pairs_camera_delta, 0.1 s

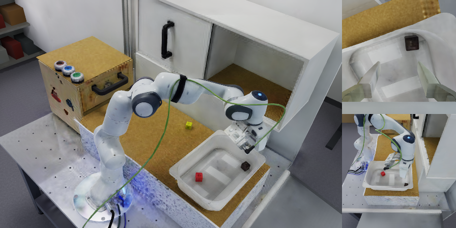R 355 167 1483, -4 75 66, 47 60 -65, 61. Camera 1202, 6 -76 -65

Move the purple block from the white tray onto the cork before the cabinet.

position x=+10 y=+9 z=-5 rotation rx=-0.2 ry=+0.6 rz=+1.4 grip=-1
